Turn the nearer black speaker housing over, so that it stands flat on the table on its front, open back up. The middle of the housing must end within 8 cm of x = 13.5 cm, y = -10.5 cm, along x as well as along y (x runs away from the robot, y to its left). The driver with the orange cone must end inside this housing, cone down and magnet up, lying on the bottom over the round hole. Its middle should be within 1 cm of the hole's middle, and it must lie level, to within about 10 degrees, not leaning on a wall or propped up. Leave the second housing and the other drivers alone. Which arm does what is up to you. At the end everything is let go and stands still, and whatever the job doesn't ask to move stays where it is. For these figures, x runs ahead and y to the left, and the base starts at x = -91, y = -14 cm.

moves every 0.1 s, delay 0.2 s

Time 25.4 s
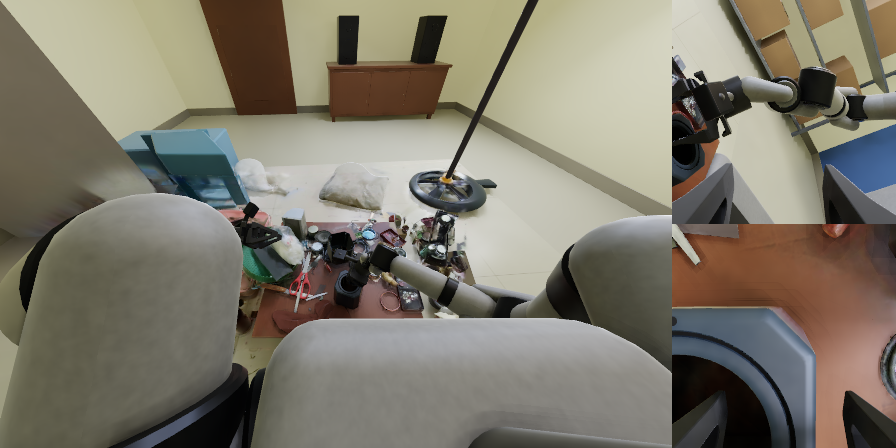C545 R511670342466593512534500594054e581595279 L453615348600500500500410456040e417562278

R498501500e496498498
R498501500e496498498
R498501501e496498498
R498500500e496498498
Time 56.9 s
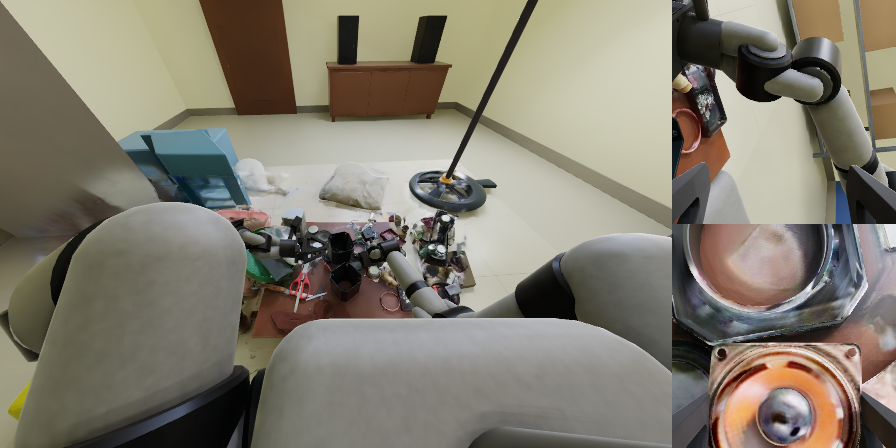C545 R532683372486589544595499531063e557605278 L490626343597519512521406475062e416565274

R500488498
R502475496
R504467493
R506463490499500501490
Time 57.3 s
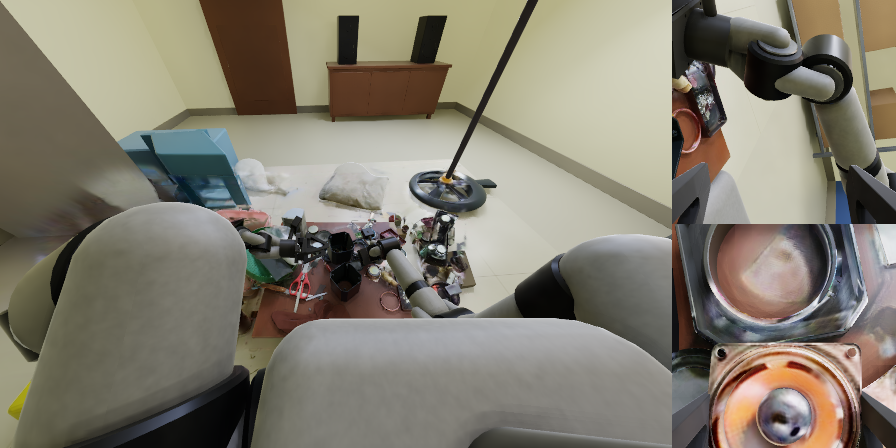C545 R530676373485588545595501531063e558606277 L490626343597519512521406475062e416565274

R504464488498500503490
R502473487497501508490
R500481488497501512490
R499490487496502516490
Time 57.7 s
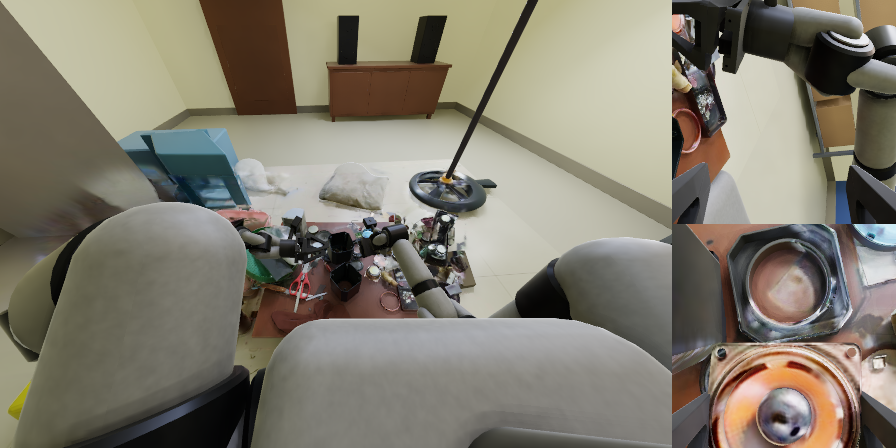C545 R529659371478587545595508530063e560607273 L490626343597519512521406475062e416565274

R496494486495501518490
R494495486495501519490
R493493488495502519490
R492493488495502519490
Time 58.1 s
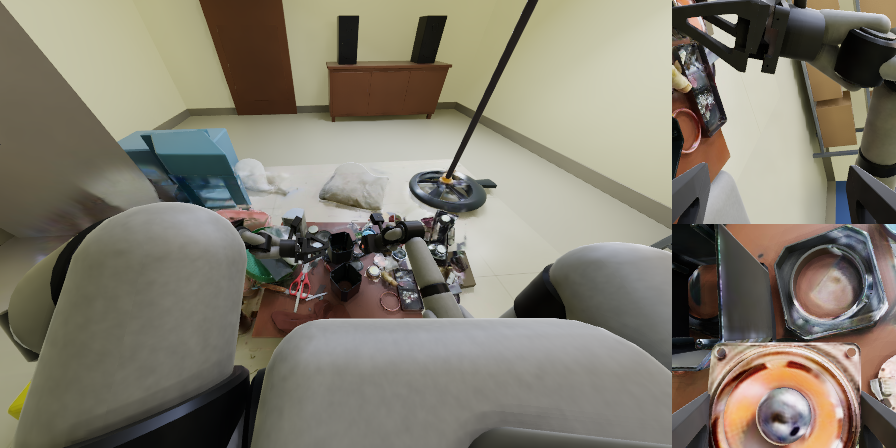C545 R527654367458581541590533527063e561609270 L490626343597519512521406475062e416565274

R490492489496502520490
R486488490497501521490
R488488490496502521490
R488489490496502521490
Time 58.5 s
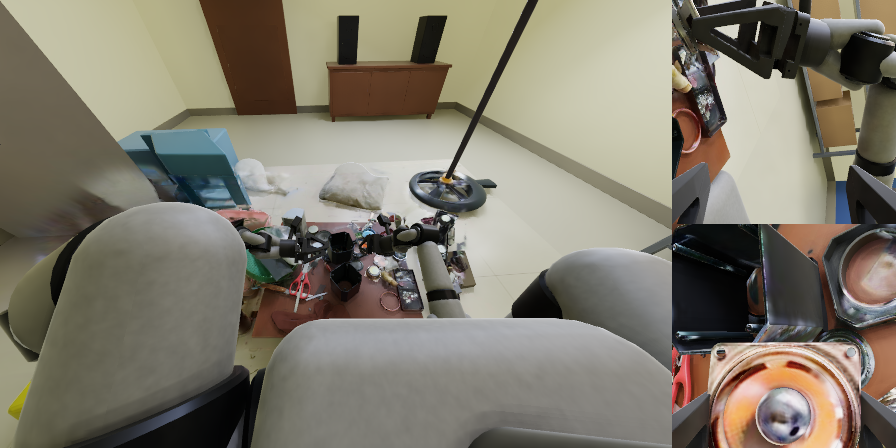C545 R524651364439569539579557522063e560611267 L490626343597519512521406475062e416565274

R487488490496502521490e500504493
R487488489496501521490e501504493
R491492489496501519490
R494494489496502519490
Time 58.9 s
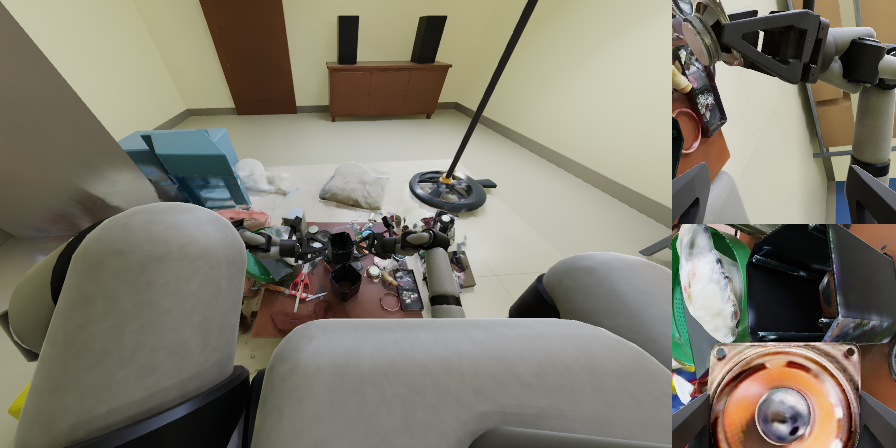C545 R519644361422550538558579517063e558612264 L490626343597519512521406475062e416565274

R488491488495501521490
R487488490496501522490
R489488491496502521490
R489489490496502521490e497504492
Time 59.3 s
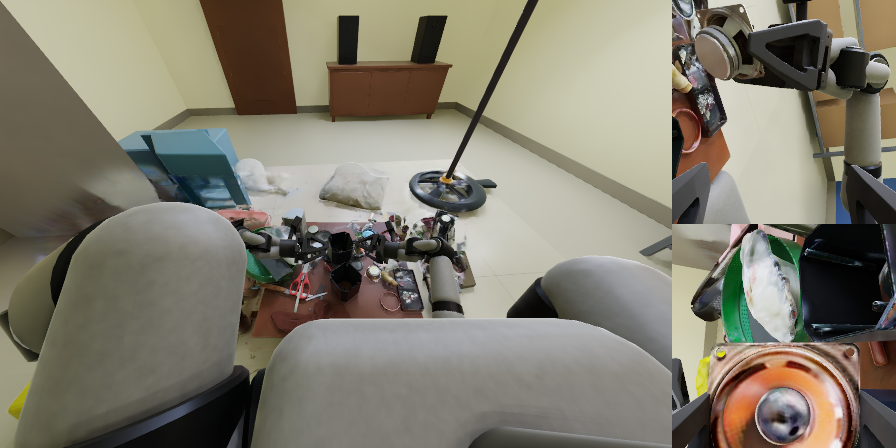C545 R517640358412529538536593511063e556613262 L490626343597519512521406475062e416565274

R488488490496502522490e499504491
R492492490496502519490
R493493489496502519490
R493491491496502519490
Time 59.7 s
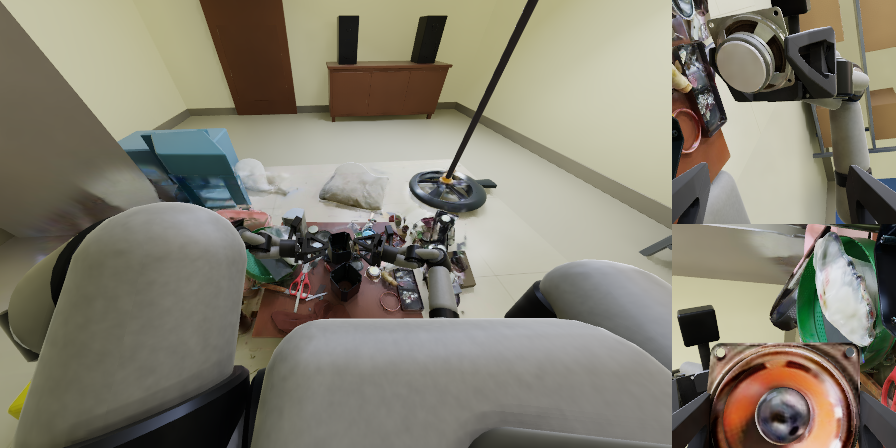C545 R512635354408505540508600505063e553613260 L490626343597519512521406475062e416565274

R490488491497501519490e498503493
R492490493498501515490e504503493
R495498493498500510490
R500505494498500504490
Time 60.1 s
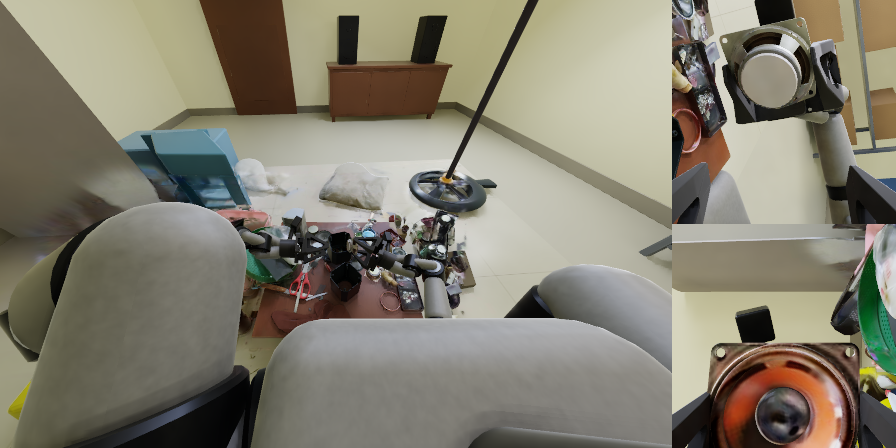C545 R509629352411483543482598502063e551614258 L490626343597519512521406475062e416565274

R501505496
R502503497e512502496
R502502498e512501497
R501506496
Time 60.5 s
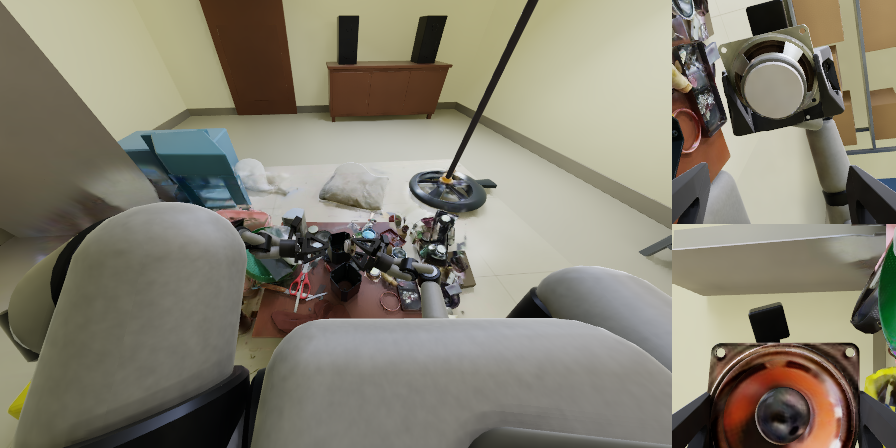C545 R509629352413479544477597501063e552614257 L490626343597519512521406475062e416565274

R501504498
R501502499
R501502499
hold
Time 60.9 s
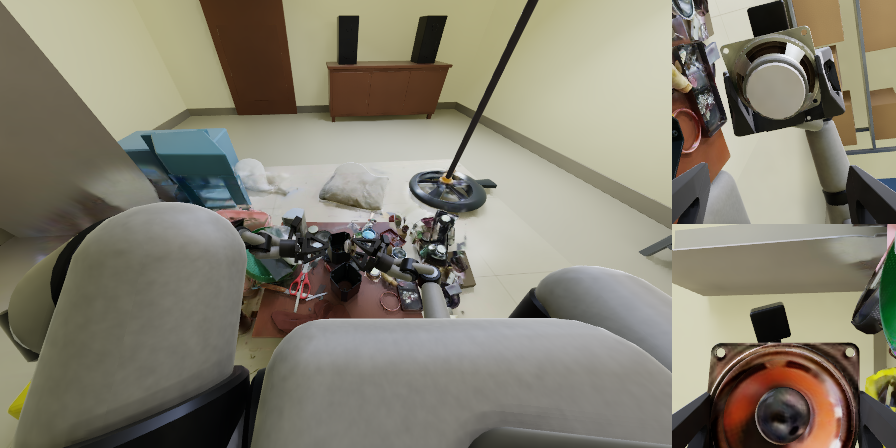C545 R509630351412481543479598500063e554614256 L490626343597519512521406475062e416565274

hold
hold
hold
hold
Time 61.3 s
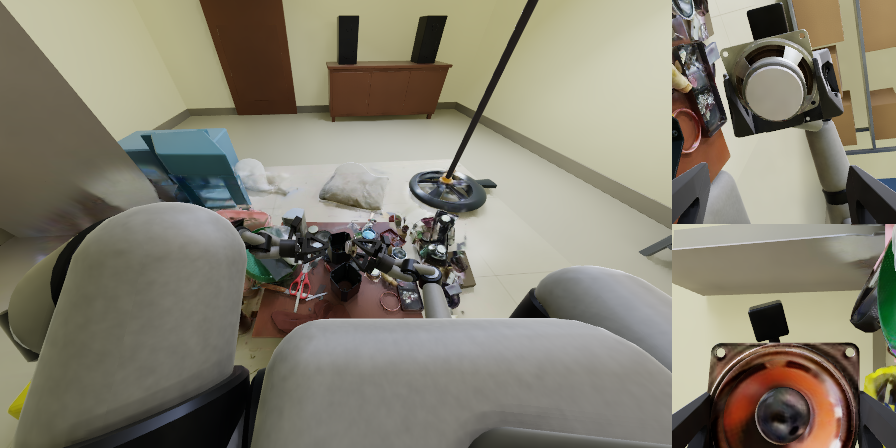C545 R509630350412481543478598500063e554614256 L490626343597519512521406475062e416565274

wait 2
L506503502
L512504505
L524506508501501499500
L529506509
L524505507
